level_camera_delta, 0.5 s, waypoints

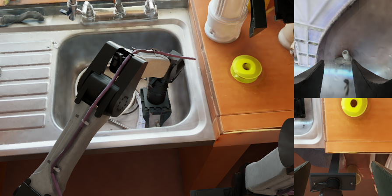R 249 436 410, -5 89 45, 100 1 8, 87. L 23 885 422, -8 99 -10, 99 9 8, 40. Camera 701, 0 87 50, 100 0 0

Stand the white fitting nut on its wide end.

R500500500 L498479503513471495501
